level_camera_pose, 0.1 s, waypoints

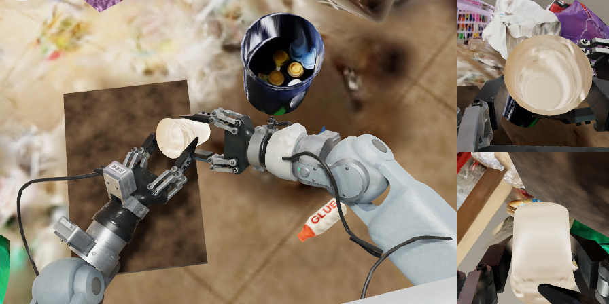R -70 952 325, -88 36 31, -4 58 -81, 54. L -78 937 316, 55 -2 83, 76 -40 -51, 64. Camera 1175, 0 96 29, 100 0 0
R482738331412536531496558419054 L480734329555498583576460449064

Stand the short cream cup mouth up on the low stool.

R482738331412536531495558419051 L480734329556497583575460448061
